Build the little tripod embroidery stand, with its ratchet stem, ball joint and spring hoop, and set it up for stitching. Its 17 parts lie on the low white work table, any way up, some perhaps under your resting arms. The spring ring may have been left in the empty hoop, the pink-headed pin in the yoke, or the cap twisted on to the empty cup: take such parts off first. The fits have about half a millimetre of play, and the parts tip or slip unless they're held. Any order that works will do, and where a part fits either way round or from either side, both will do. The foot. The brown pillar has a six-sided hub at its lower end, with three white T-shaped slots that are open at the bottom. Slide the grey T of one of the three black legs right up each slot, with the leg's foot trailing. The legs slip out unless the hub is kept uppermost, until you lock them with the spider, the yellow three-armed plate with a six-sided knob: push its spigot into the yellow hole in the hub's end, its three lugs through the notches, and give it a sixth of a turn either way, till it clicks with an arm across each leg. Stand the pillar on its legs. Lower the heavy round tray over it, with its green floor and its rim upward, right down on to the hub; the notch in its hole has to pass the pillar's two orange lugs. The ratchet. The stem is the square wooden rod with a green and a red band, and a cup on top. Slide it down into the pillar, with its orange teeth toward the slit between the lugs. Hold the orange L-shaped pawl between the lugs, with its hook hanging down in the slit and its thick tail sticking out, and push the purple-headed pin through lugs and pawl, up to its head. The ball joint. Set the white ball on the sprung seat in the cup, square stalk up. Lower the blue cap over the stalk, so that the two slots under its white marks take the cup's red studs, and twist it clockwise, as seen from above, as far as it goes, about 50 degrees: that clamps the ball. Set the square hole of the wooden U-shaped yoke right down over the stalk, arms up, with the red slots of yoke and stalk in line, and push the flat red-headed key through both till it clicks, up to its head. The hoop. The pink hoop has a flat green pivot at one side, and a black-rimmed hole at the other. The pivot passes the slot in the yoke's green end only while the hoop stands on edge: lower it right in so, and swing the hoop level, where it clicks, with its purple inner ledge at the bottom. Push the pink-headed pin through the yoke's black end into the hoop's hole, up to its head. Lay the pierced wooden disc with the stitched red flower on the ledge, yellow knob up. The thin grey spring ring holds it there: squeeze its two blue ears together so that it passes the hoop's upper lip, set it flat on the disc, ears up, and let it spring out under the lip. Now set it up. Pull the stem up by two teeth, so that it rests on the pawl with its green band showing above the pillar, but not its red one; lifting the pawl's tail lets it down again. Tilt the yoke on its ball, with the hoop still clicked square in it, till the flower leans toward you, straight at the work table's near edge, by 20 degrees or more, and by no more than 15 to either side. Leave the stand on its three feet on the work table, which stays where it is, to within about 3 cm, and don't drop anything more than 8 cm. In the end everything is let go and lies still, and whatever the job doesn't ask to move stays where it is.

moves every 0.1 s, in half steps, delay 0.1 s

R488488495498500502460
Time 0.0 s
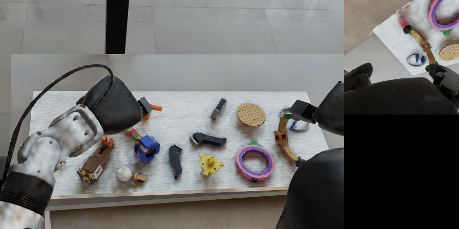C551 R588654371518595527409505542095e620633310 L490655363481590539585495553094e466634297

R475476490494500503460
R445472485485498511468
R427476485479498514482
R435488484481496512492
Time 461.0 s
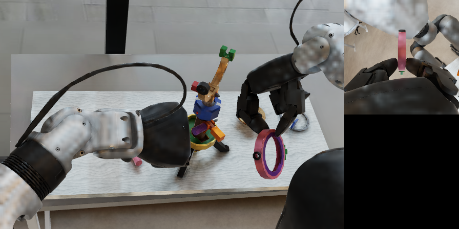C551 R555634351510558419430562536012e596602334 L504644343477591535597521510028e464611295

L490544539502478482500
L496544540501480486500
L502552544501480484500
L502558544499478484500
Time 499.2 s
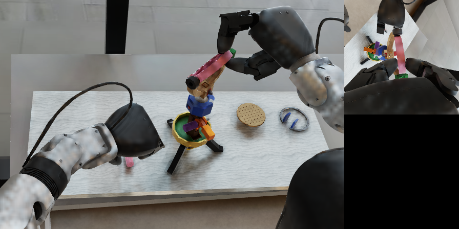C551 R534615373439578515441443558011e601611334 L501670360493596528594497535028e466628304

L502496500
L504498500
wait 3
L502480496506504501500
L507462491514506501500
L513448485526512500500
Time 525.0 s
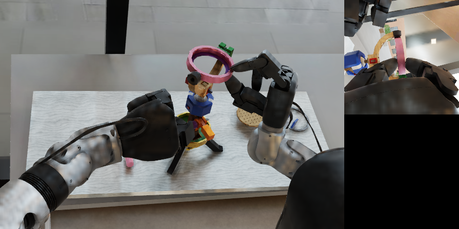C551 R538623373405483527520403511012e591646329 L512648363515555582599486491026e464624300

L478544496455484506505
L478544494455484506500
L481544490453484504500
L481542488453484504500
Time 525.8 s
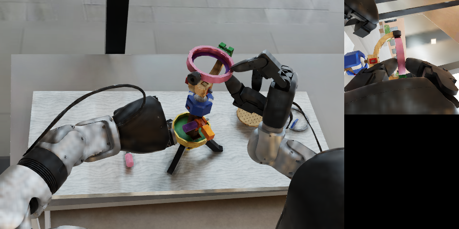C551 R538623373405483527520403511011e591646329 L504662360496589545599497515026e466623304

L487536489468490503500
L490530495480494502500
L494524499488498499500
L496520502494500499500
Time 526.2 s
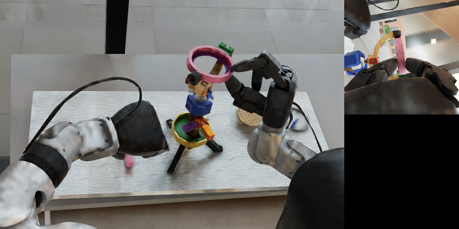C551 R538623373405483527520403511011e591646329 L503667359493595532598500520026e466624306

L496520500
L496518502496500502500
L496518502
L498518502
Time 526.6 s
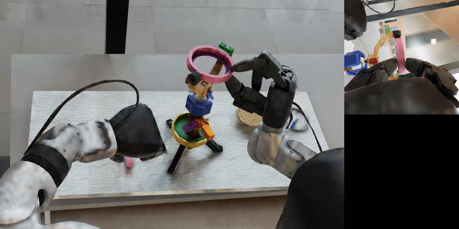C551 R538623373405483527520403511011e591646329 L502670360493595529598501520026e467625307

L498512500
L498508498
hold
hold
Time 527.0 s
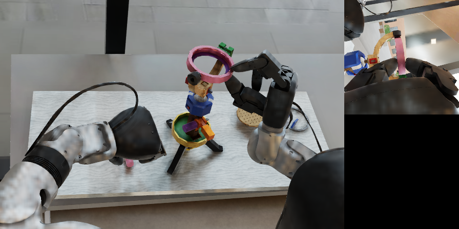C551 R538623373405483527520403511011e591646329 L502672360493595529598501520026e468626307

hold
L498512504498500502500
L497524508
L497526510
L497522508
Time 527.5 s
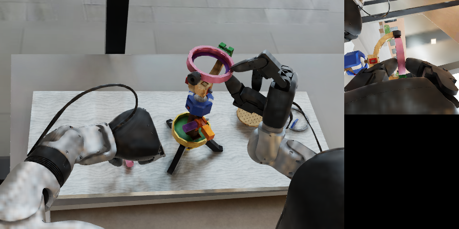C551 R538623373405483527520403511011e591646329 L502675361493596528598501520026e468628308

L498518504
L498514504
L500510502
L500510502
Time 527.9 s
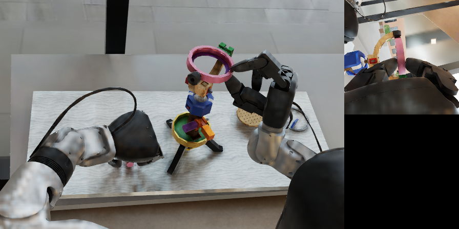C551 R538623373405483527520403511011e591646329 L501677362492596528598502520026e469629309

L500506500
hold
L500502498500502502472
L500502498500500502472
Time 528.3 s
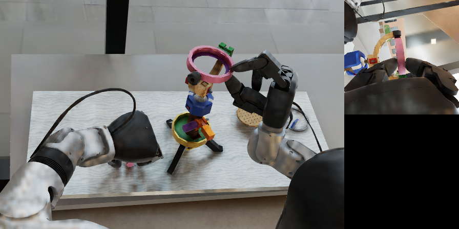C551 R538623373405483527520403511011e591646329 L501678362493596529598501520020e469629310

L502502500500500502483
L502502500498500500492
L500500498498500500492
L500500498498500500492
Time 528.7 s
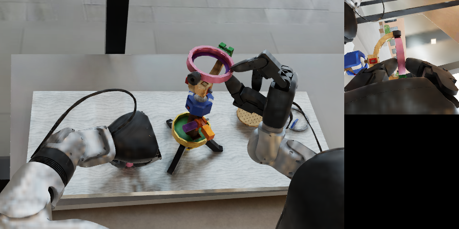C551 R538623373405483527520403511011e591646329 L501678362492595529598502520011e469629310

L502490498
L500480498
L502462498
L502444502
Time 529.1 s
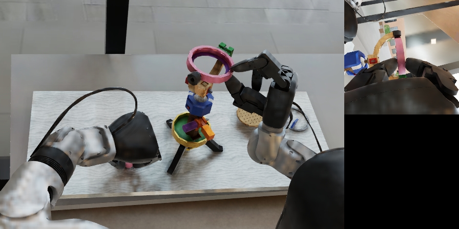C551 R538623373405483527520403511011e591646329 L501676361491596527598504520011e469628309

L504454504
L504474502
L504488504
L502490504
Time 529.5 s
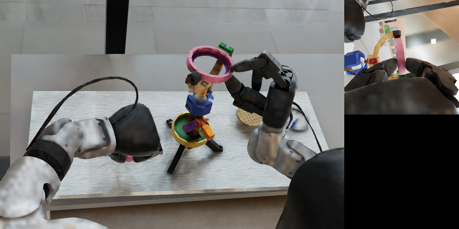C551 R538623373405483527520403511011e591646329 L501672361491596527598504520011e468626309

L501490506
L501490506
L502492504
L502494502
L500496502
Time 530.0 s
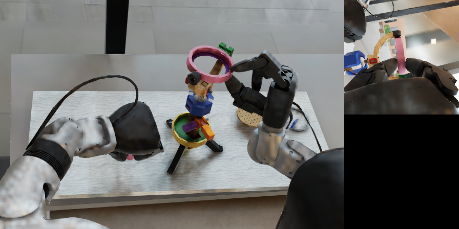C551 R538623373405483527520403511011e591646329 L501671361492596527598503520011e468626309

hold
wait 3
L502480498499500494492
L502458496497500486492
L505438492493500471492
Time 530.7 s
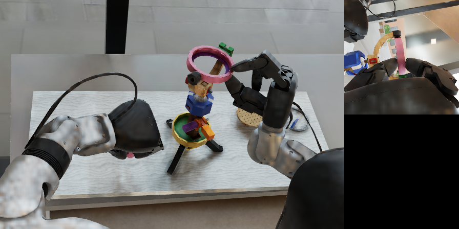C551 R538623373405483527520403511011e591646329 L501667361495596528598499520011e468624308

L507430489489500463492
L507432487488500457492
L507436487488500453492
L507442487488500453492
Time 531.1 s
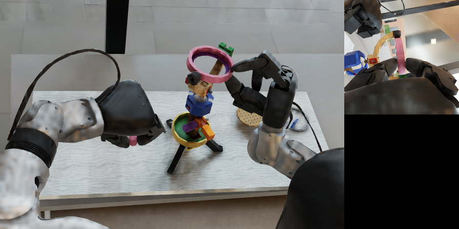C551 R538623373405483527520403511011e591646329 L502656360517596522595478521011e467621307

L507444489490500453492
L507446489490500453492
L505450488490500453492
L503454488490498453492
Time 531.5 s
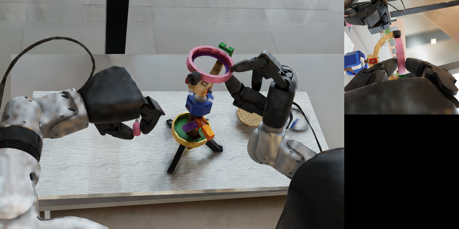C551 R538623373405483527520403511011e591646329 L503646358542589518586454524011e467621307

L503458488488498455492
L505464486486500455492
L505466488486500455492
L505470488486500455492
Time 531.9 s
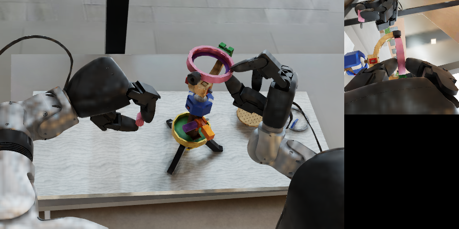C551 R538623373405483527520403511011e591646329 L503638357565575514570435528011e467621307

L505470488488500455492
L505474488488500453492
L505474488488500453492
L505474488488500453492
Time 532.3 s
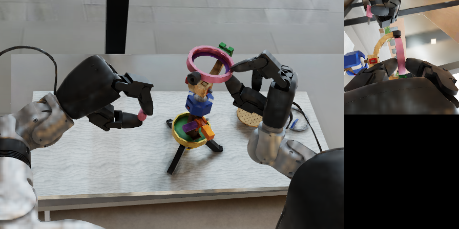C551 R538623373405483527520403511011e591646329 L504633355582556511550420533011e467623306

L507476489486500455492
L507478491486500455492
L507478491488500453492
L505480490488500453492
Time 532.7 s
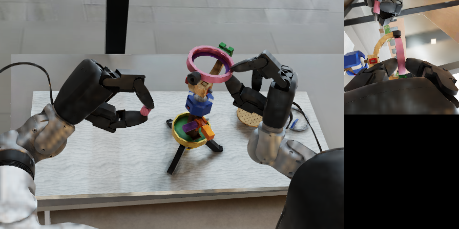C551 R538623373405483527520403511011e591646329 L505628354594533509527412539011e466625305

L507482491488502455492
L509484491488502455492
L509486491488500455492
L509488491488500455492
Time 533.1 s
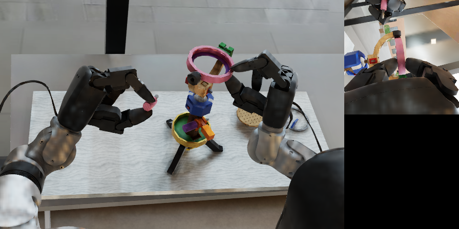C551 R538623373405483527520403511011e591646329 L506624353599506508502410544011e467628304

L509486495488500455492
L509488495488500455492
L509490495488500455492e507534493
L511492495488502457492e509538493
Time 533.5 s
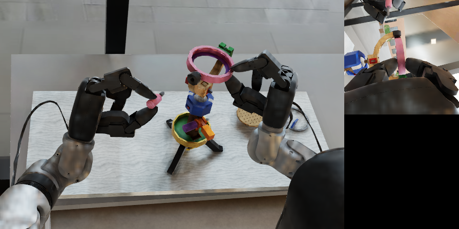C551 R538623373405483527520403511011e591646329 L507622352597479510477416549011e467632304

L511490495490500457492
L512490497492500457492
L514496495490502457492
L518500496490502459492
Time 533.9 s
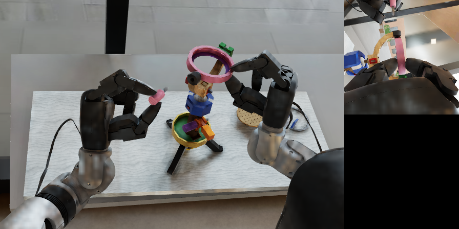C551 R538623373405483527520403511011e591646329 L508620352587453513454429553011e470639303

L518504496490502459492
L524508500492502459492
L526510502492502459492
L526508506494502473492
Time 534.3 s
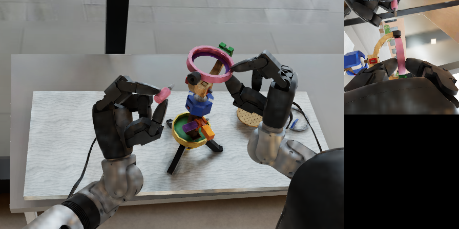C551 R538623373405483527520403511011e591646329 L510620353571431518436448556011e474645305

L522508506497502488492
L520508506
L522506506500504498492
L522506506500504498492
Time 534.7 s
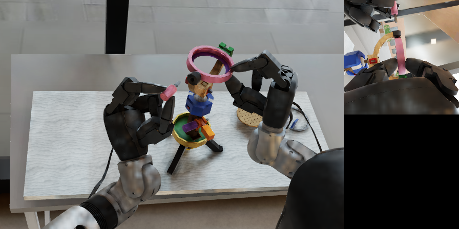C551 R538623373405483527520403511011e591646329 L512621356565427520432454557011e479649307

L522506506500504496492
L516506501
L512504497
L511502493
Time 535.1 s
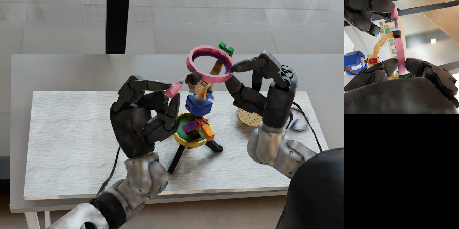C551 R538623373405483527520403511011e591646329 L513621357564426520431456557011e481650308

L511502493
L511502493
L511502493
L509502495
L506502497
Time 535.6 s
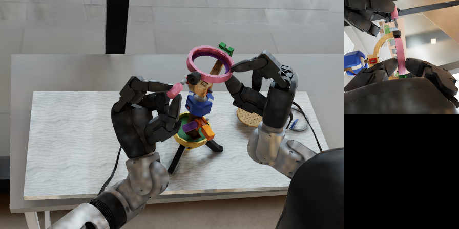C551 R538623373405483527520403511011e591646329 L514621357564426519431455557011e481650308

L502502498
L502500498
hold
hold
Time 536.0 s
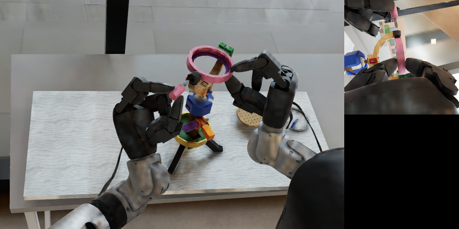C551 R538623373405483527520403511011e591646329 L515621356565426518432455558011e481650308

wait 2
L502502504494502503492
L505502507489504507492
L505502511491504505492
L505500511
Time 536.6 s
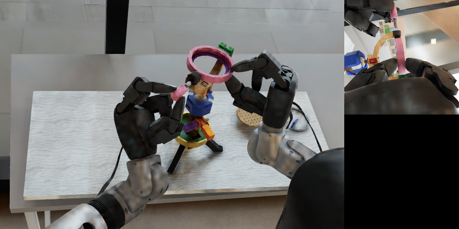C551 R538623373405483527520403511011e591646329 L515622357567429519435455561011e480650308

L501500508
L497500506
L498500504
L498498504
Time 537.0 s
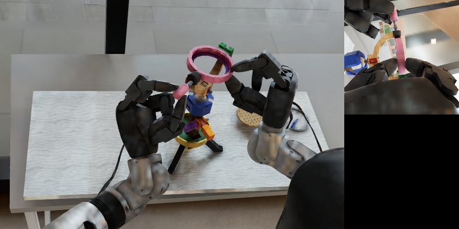C551 R538623373405483527520403511011e591646329 L516622357567429519435455561011e480649309

L498498504
hold
hold
hold
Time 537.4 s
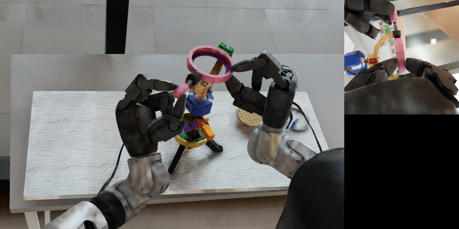C551 R538623373405483527520403511011e591646329 L516622358567429520435455561011e480649309

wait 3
L502500502
L502500504
L504500504
L506502505
L505502507
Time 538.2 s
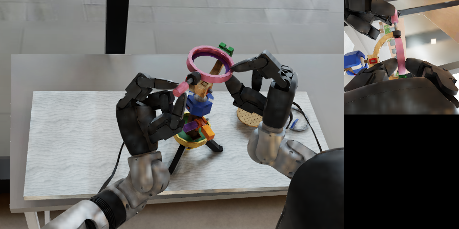C551 R538623373405483527520403511011e591646329 L516622358567429520435455561011e481649310

L505502507
L504500504
hold
hold
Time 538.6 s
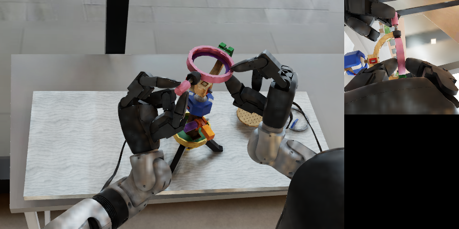C551 R538623373405483527520403511011e591646329 L517622359567429520435455561011e482650310

hold
L504500502502500498492
L504502504504498496492
L504502504504500496492
L501500506502504498492
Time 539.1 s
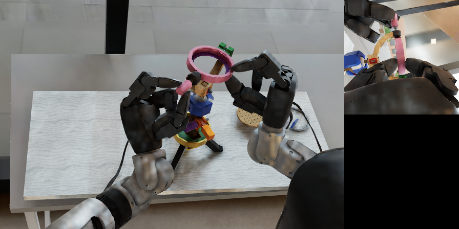C551 R538623373405483527521403511011e591647329 L517622360566427519434456560011e483650311

L501498506498506502492
Re495514491 L501500506494506503492
Re493516491 L502500504496500502492
L506500503500496502492
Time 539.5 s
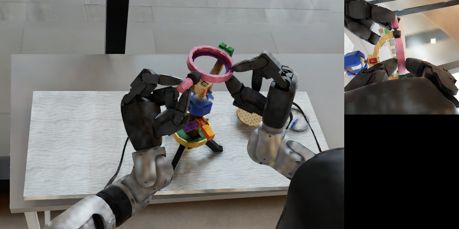C551 R538623373405482527521403512011e590647329 L518622361567428518436455563011e483649312

L504500502
hold
hold
hold
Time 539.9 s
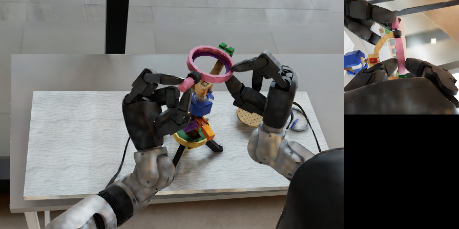C551 R538623373405483527520403511011e590648328 L518622361567428519435456562011e483650312

hold
hold
hold
L502502502502498498492
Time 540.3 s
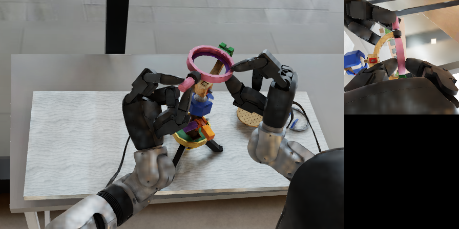C551 R538623373405483527520403511011e590648328 L518622361567429519435455561011e483650312

L502502504502496496492
L502502504502500496492
L502500504502504498492
L502500504498506502492
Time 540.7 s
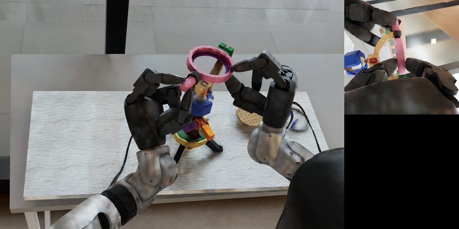C551 R538623373405483527520403511011e590648328 L519622362567428518434455560011e484650313

L502500504494506501492
L503500506496502502492
L505502507498498500492
L504502504
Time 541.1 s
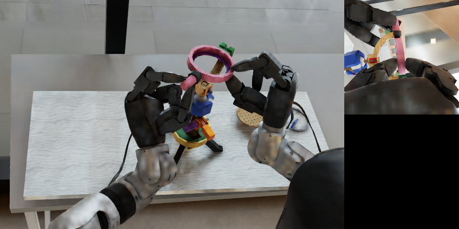C551 R538623373406483528521403511011e590648328 L519622362567428518435456562011e484650313

L502502504
hold
hold
hold
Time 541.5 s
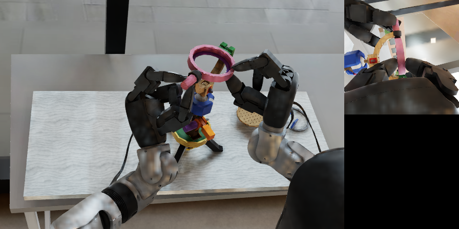C551 R538623373406483528521403511011e590648328 L519622362566428519434455561011e485650313

hold
R500500500500500500525 L502500500500500500525
R500500502500500500525 L500498500500500500525
R512502499500500500519 L492508497500500500519
R528504501500506500513 L481514490502502498514
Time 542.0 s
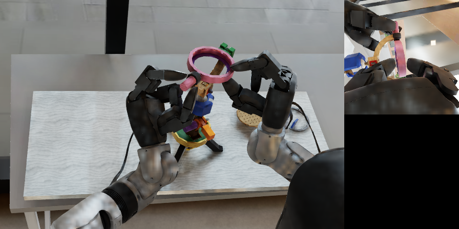C551 R538623372405483525521403511022e591649327 L519623363568429520435455561022e485650313

R542508498500506500510 L469526489502500498510
R549506494500506500508 L463532489502500496508
R552512501495508491540 L473522489502500496506
R552518505490508483540e545502472 L483510492502500496505
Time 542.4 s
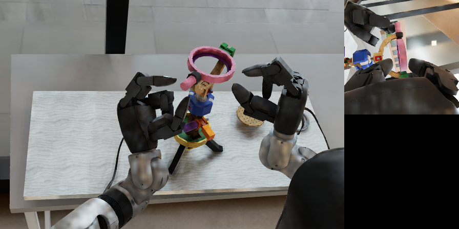C551 R544625370404486525517402511034e596649325 L515627362567429519435455561026e484651312

R547524514484510474540e547494474 L493502493500500498505
R542524522483512468535 L494502495500500498505
R536524527481512464527 L496502496500500498505
R533528529477514464519 L496502496500500498505
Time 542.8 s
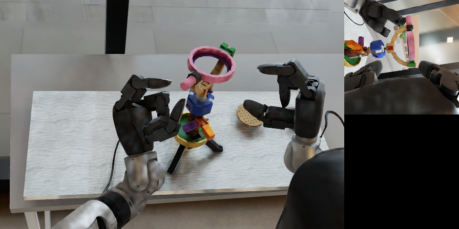C551 R550630371404507528498402519068e604647321 L514627362567428519435455561027e484651311

R529528529477514464513 L496500496500500498505
R527528531477514462509 L498500498500500500505
R525530530477514462507 L498500498502502500505e503510492
R525528532479514462506 L498500498502500500505e503510490
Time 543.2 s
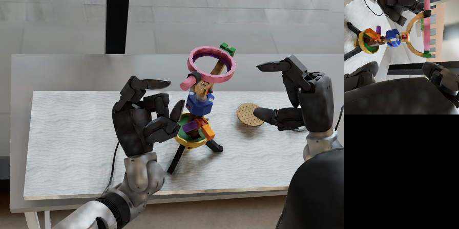C551 R554635374410533529476408532076e609642320 L515628361567428518435455561027e484651311

R525526532479516462505 L496496502
R525526534479516462505 L502496502
R525526534479516462500
R525526534479516462500
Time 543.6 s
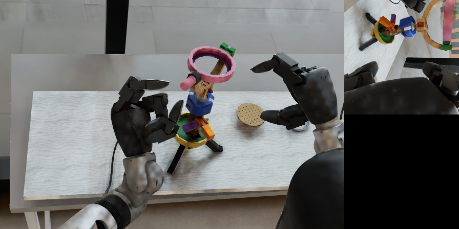C551 R555640378422557527457421544077e612637321 L514627361566428519434456561027e485652310

R525528534479516462500
R525528534481516462500
R527530537482516460500
R531530539482518458500
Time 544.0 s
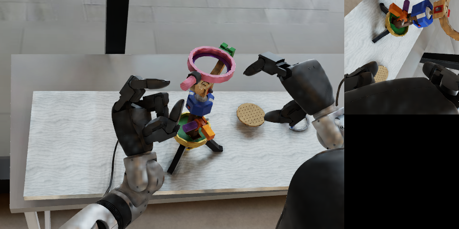C551 R556646382438576520442439554077e611633324 L514627361566428519434455560027e485652310

R531530539482518458500
R527532537482518460500
R527532539484518460500
R529534539484518460500
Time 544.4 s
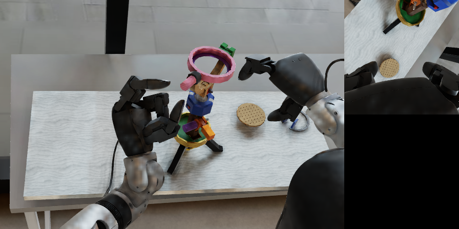C551 R557652386460591512432462562077e607630328 L514627361567428519434455561027e485652310

R531536539484518458500
R531538539484518460500
R531540537485516463500
R531538533489516467500
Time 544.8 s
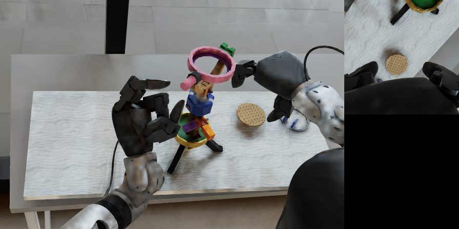C551 R558660390483599501428487568077e602629333 L514627361567428519434455561027e485652310

R529530529490516473500
R526514524495514484500
R524510522501512490500
R520508518503510494500
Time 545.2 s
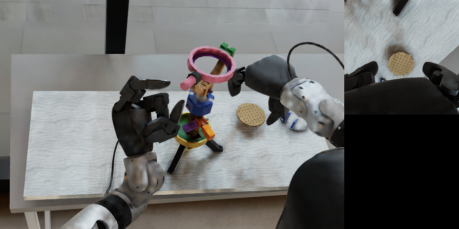C551 R560666391496600495428500570077e597629335 L514627361567428519434455561027e485653310

R517508516504508496500
R517508516504510498500 Le501506492
R517508516504510498500 Le503508492
R517508516502510498500
